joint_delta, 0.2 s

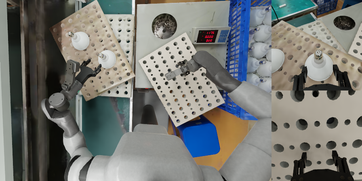R joints 63 43 -91 -87 -15 15 68, 403 -195 12, 1 0 -100, 84 54 1, 60. L joints 24 31 -32 -130 -18 56 -41, 389 319 211, 76 -31 -57, -38 -93 0, 61. Camera 294 29 818, -6 10 -99, 5 -99 -10

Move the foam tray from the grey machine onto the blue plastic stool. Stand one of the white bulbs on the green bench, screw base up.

R483486491520496500477499 L464501552531510492526498
